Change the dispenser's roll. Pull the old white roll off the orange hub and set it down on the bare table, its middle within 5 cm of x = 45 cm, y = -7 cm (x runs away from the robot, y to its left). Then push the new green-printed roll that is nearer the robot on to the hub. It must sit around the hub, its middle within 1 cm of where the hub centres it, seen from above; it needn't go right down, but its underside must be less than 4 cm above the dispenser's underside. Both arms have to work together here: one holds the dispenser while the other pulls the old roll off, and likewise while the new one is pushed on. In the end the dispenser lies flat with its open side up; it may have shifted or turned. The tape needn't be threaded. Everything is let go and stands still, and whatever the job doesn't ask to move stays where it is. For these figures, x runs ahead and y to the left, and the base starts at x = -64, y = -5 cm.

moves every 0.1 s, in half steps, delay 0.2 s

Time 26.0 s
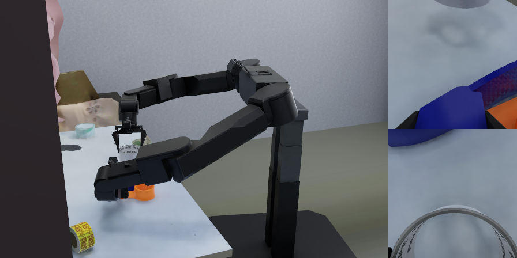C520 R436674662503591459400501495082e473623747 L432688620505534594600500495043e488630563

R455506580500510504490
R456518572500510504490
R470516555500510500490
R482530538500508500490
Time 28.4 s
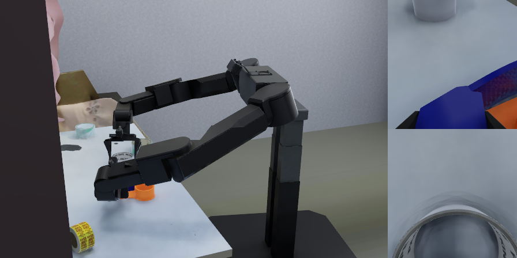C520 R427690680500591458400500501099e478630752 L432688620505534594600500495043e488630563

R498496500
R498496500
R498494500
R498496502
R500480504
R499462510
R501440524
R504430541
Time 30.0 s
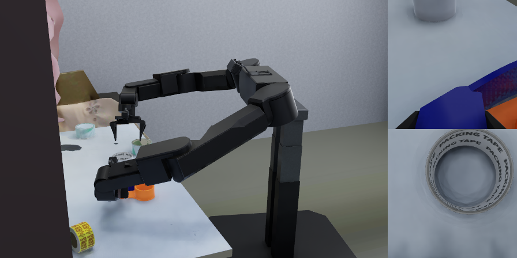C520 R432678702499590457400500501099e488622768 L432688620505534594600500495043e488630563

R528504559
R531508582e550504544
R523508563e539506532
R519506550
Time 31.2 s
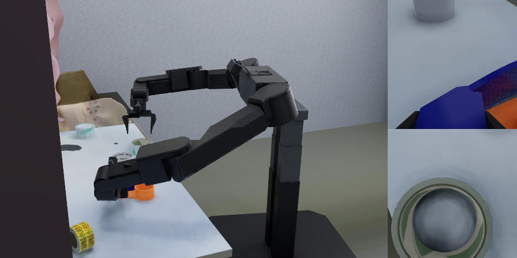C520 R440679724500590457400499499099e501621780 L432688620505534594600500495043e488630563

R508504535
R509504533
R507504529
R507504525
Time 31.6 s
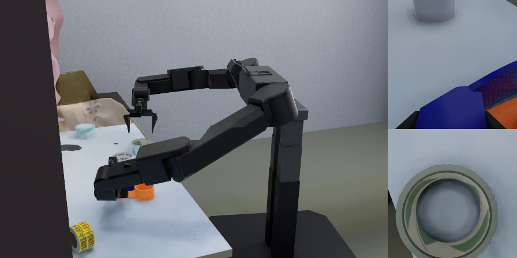C520 R441679727500590457400499499099e502621781 L432688620505534594600500495043e488630563

R506504519
R506504519
R506504519
R504504519
R503504512
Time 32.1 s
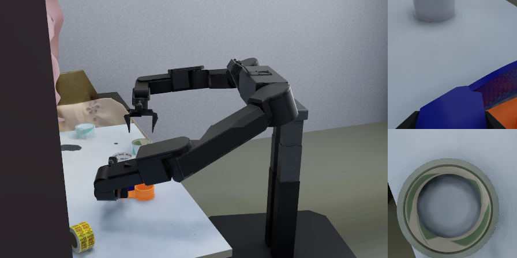C520 R442679729500590457400499500099e503621781 L432688620505534594600500495043e488630563

R501502506
hold
hold
hold
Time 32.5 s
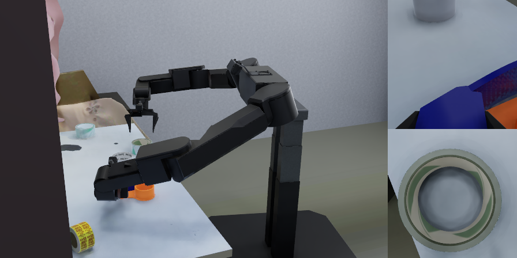C520 R442680730499591458400500501099e504621782 L432688620505534594600500495043e488630563

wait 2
R502510500
R504518498
R507534489
R508542481
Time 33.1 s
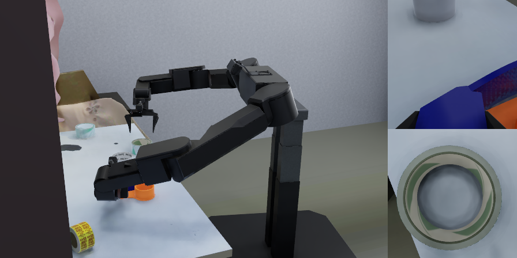C520 R443681731499591458400500501099e505622782 L432688620505534594600500495043e488630563

R507526477
R504516466
R497512455
R502514446496492502500
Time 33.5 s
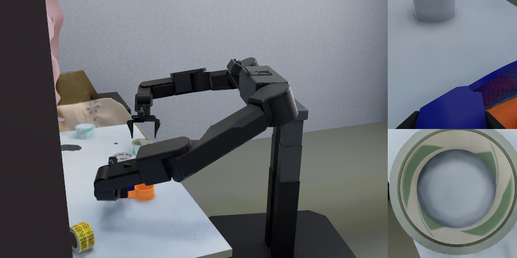C520 R443688732498591459400500505099e505625782 L432688620505534594600500495043e488630563

R506512444496492500500
R503504452498492500500
R503502456498492502500
R503502454496494502500
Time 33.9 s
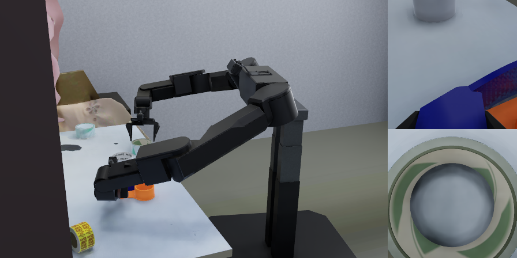C520 R443690728498592460400500505099e504627781 L432688620505534594600500495043e488630563

R506502458496492500500
R506502458498492500500e483500488
R505502456498494500500
R504498460498492500500
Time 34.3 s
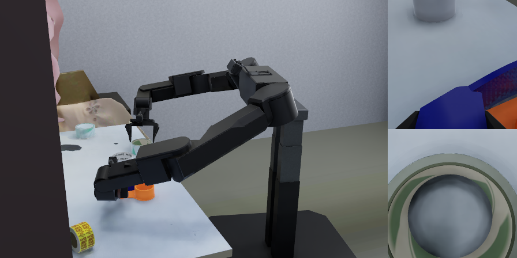C520 R443691726498592460400500505099e504627781 L432688620505534594600500495043e488630563

R500490464496492502500
R499490470496492502500
R499492470496494502500
R499492472498494502500
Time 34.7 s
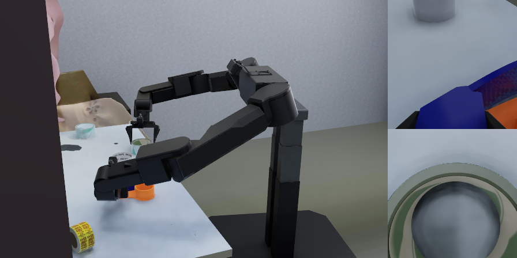C520 R443692724499592460400501505099e503627780 L432688620505534594600500495043e488630563

R499492472498494502500
R501494476498494502500
R501498488
hold
hold
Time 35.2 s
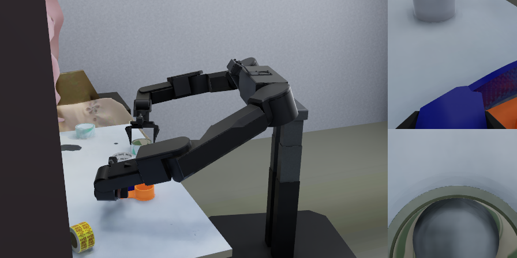C520 R443691721499591459400500502099e502627779 L432688620505534594600500495043e488630563

hold
R500500498500500500476
R500500498500500500476
R500488498498500500486
R500478496498500500486
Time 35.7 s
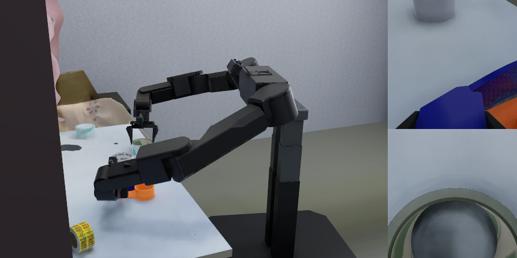C520 R443691721499591459400500502090e502627779 L432688620505534594600500495043e488630563

R499448494500500502486
R498426496
R500420482
R502430480
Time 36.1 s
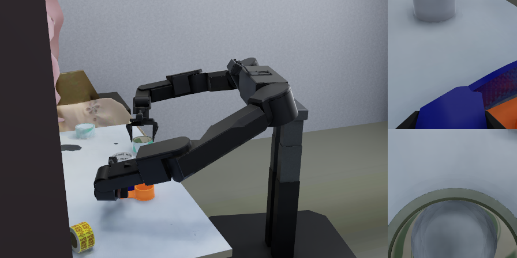C520 R444685717501591457400501501091e501625779 L432688620505534594600500495043e488630563

R512460461
R514480445500498500490
R516492443
R511494433498494502490
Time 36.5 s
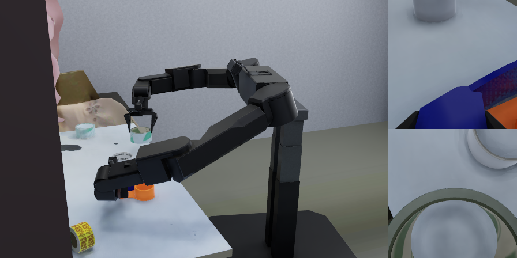C520 R444673710499591458400500503091e499620778 L432688620505534594600500495043e488630563

R510494427496496502490
R512496427
R514498427498494500490
R514498425498494500490
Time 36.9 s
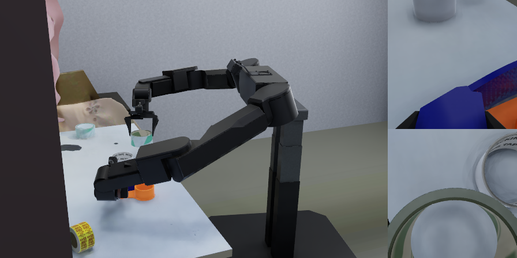C520 R445672696499590457400500502091e494621774 L432688620505534594600500495043e488630563

R512498427e472524465
R512496425496496500490e470524463
R512496423494496499490
R514504429
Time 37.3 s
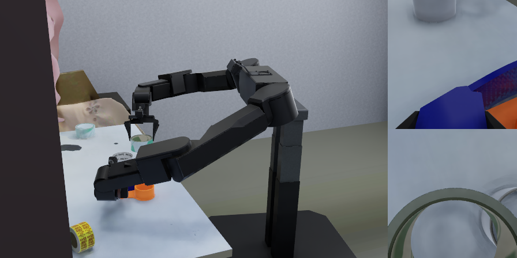C520 R447672683500590457400499500091e488624768 L432688620505534594600500495043e488630563

R516504429
R514504429498496500490
R514504429
R514504429498496500490
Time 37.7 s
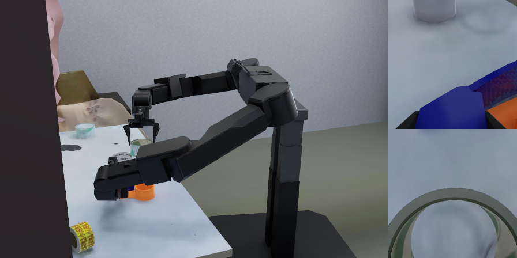C520 R449671668500589454400500499091e482627759 L432688620505534594600500495043e488630563

R514504429
R512504429
R510504429498498500490
R505504430
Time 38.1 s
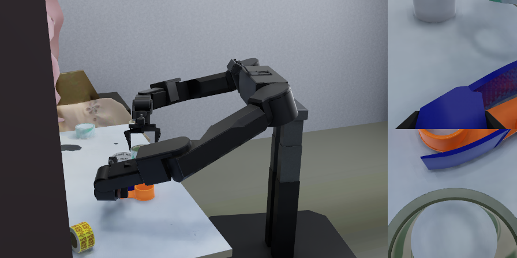C520 R451671651501588453400500496091e475630747 L432688620505534594600500495043e488630563

R503504434498500498490
R499504434
R495504433500502500490
R495504437
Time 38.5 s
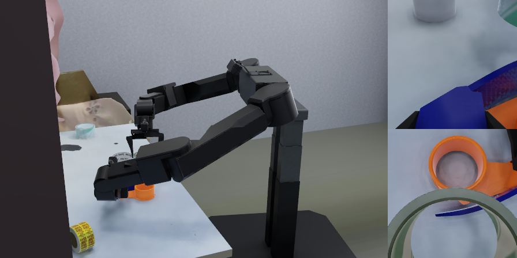C520 R455671636503587451400500493091e471632736 L432688620505534594600500495043e488630563

R492502463
R489508475500502500490e491490475
R484514476e493492475
R487514472
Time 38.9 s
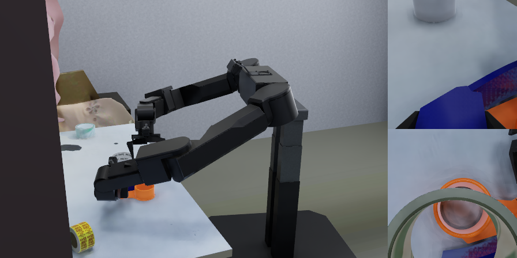C520 R457671626504587450400500491091e468633726 L432688620505534594600500495043e488630563

R493510471
R489510487
R486516497
R486520501
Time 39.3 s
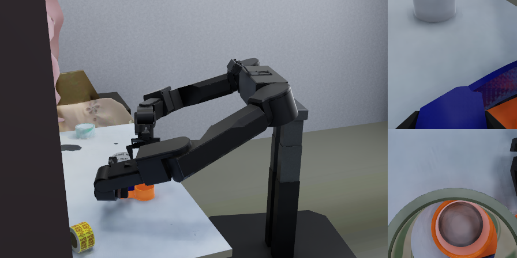C520 R457672620504587451400499491091e467632722 L432688620505534594600500495043e488630563

R488522499
R492522497
R492524499
R494524501
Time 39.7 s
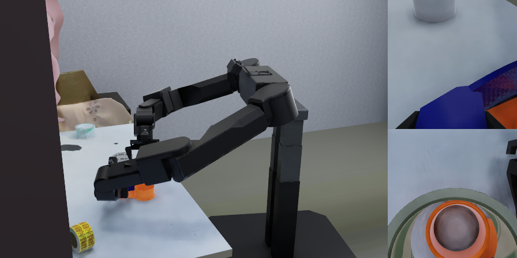C520 R456674620503587451400498491091e467632721 L432688620505534594600500495043e488630563

R492522503
R492518503
R492514503
R492512503
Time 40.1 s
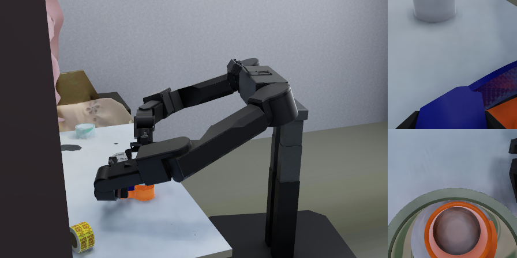C520 R456676619503587451400498492091e467633720 L432688620505534594600500495043e488630563

R494512503
R494512503
R496508502
R496504502
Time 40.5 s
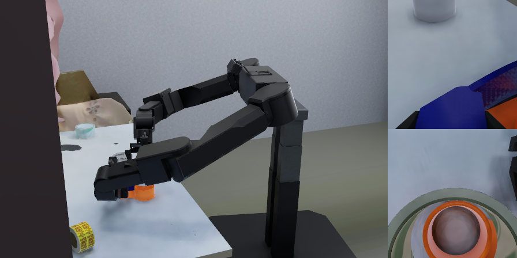C520 R456677620503587451400499492091e467634720 L432688620505534594600500495043e488630563

hold
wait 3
R498504500
R498508500
R498512500
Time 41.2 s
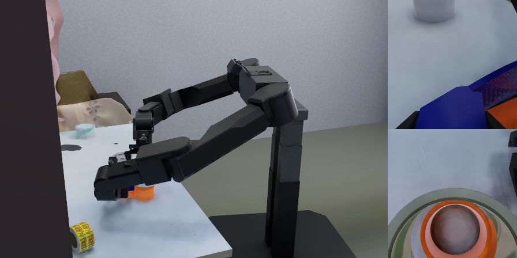C520 R455677620503587451400499493091e467634720 L432688620505534594600500495043e488630563

R500514500
R500516500
R500514502
R502512498
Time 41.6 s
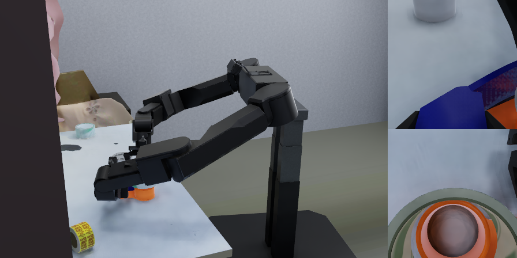C520 R455680620503587451400499493091e468635720 L432688620505534594600500495043e488630563

R502510496
R503508494
R501506492
R500510496
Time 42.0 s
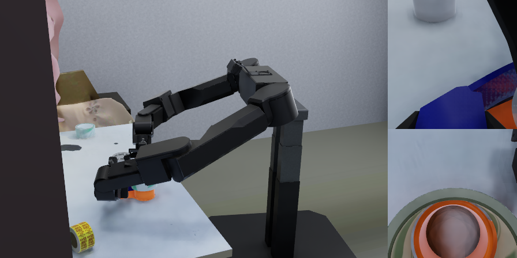C520 R455681619503587451400499493091e468636719 L432688620505534594600500495043e488630563

R502514498504500500490
R502522500506500499490
R502522498506498499490
R500522498506500501490
